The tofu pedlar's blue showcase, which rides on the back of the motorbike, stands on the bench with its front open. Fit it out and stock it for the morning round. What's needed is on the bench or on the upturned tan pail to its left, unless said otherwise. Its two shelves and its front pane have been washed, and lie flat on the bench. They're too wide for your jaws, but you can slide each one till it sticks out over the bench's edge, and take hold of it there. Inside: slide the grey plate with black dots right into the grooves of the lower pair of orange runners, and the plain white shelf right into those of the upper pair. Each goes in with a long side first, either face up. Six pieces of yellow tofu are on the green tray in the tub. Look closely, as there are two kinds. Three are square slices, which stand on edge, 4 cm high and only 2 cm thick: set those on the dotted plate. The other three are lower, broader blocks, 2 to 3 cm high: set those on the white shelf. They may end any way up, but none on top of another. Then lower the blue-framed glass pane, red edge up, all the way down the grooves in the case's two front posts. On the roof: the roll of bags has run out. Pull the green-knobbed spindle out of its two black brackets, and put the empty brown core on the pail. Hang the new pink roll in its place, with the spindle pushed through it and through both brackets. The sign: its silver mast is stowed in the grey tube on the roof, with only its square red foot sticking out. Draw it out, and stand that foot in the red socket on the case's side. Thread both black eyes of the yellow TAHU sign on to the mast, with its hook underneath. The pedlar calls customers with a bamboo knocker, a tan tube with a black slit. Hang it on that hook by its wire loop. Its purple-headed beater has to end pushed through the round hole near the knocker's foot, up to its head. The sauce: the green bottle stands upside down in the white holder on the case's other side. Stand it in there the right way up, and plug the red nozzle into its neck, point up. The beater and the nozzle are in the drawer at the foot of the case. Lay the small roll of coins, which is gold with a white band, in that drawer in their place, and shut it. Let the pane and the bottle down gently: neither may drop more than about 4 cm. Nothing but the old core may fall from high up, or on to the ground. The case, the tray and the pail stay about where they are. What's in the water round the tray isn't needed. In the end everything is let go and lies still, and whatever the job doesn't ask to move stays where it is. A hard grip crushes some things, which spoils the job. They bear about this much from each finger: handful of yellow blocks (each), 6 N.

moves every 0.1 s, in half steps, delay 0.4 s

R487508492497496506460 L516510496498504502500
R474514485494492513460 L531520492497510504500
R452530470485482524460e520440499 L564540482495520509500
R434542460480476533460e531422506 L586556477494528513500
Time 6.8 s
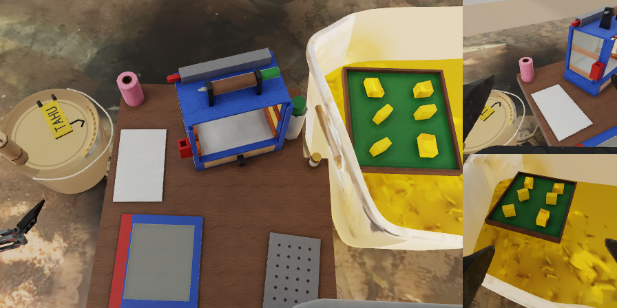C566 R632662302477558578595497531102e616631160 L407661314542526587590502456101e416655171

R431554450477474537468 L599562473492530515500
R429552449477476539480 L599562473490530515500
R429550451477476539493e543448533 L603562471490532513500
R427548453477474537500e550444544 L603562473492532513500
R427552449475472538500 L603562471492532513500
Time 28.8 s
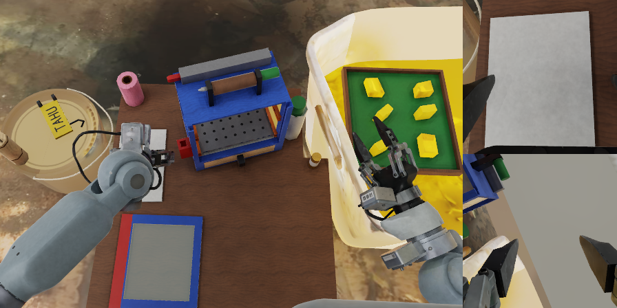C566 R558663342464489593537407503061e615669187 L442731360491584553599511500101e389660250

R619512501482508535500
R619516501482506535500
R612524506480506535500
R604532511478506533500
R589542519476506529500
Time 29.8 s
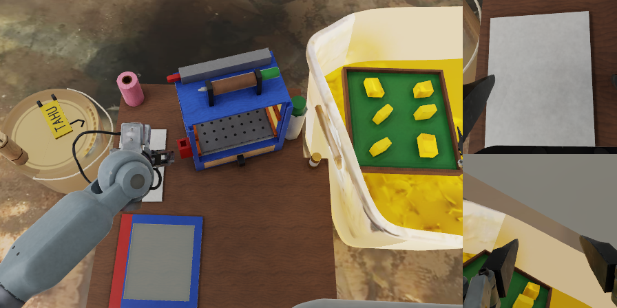C566 R610668346483501599587452515061e620660181 L442731360491584553599511500101e389660250

R506588562464504517500
R500594566462506517500
R499594569462506515500
R497590569464504515500
R499574559469504512500
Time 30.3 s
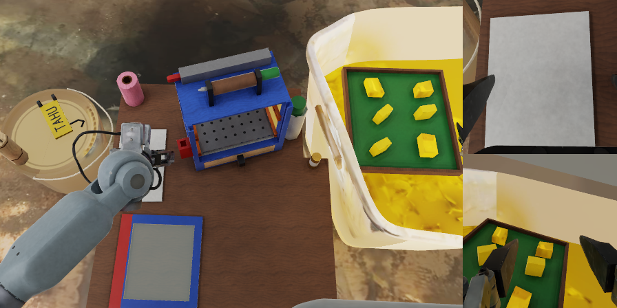C566 R620686357486528595595476521061e629660195 L442731360491584553599511500101e389660250

R500560548475504511500
R498540534483502508500e509494557
R499526522489500505500e515484540
R503512510
R500506502
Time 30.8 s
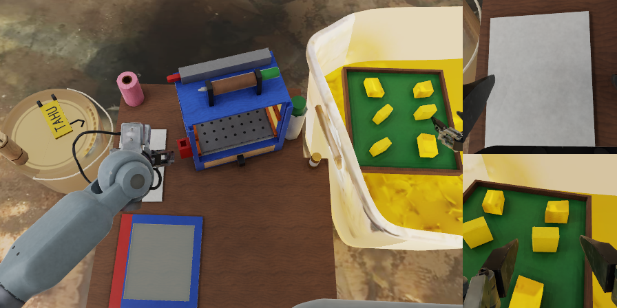C566 R620708372485555582598496520061e634663217 L442731360491584553599511500101e389660250

hold
hold
hold
R499512506500502500500
R496522515500504500500
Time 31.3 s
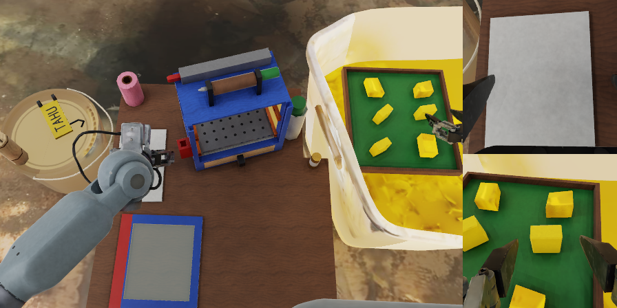C566 R619713376484560579598500520061e635663226 L442731360491584553599511500101e389660250

R493534523500506500500
R491538527502508500500e491512525
R493538527502506500495e497504527
R493538521500500500495
R498526518500500500495
R498520512
R499508506500500500495
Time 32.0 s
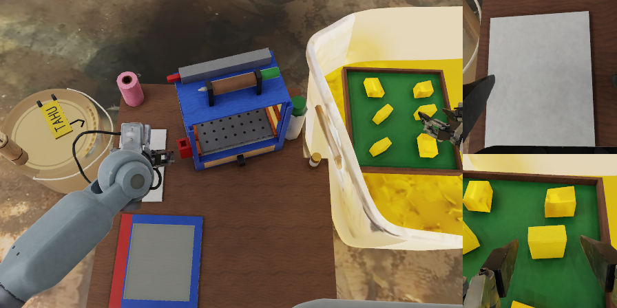C566 R618719380487559580599501516061e633666229 L442731360491584553599511500101e389660250

R498504502500500500495e505492505
R498500502500500500495e506492503
R502500500500500498495
R502498500500500500495
R500500500500500500495
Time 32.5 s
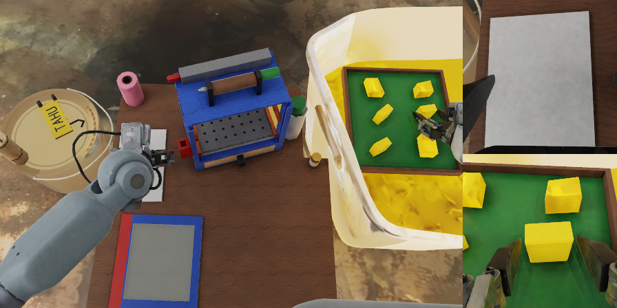C566 R617725383487559580599501515054e632667233 L442731360491584553599511500101e389660250

R500500500500500500495
R500500500500500500495
R500498500500500500495
hold
hold
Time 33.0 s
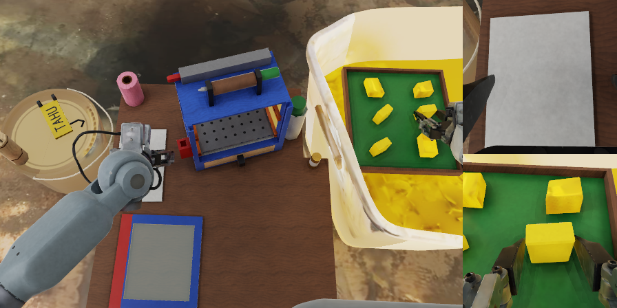C566 R617725383487559579599501515047e633666233 L442731360491584553599511500101e389660250

hold
hold
hold
R500500500500500500495
R500500500500500500495
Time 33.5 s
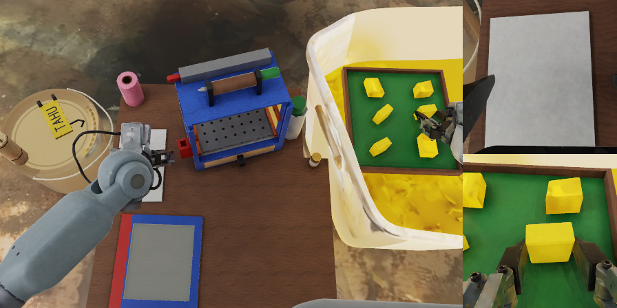C566 R617725383487559579599500515042e633666233 L442731360491584553599511500101e389660250

R500500500500500500495
R500500500500500500495
hold
hold
hold
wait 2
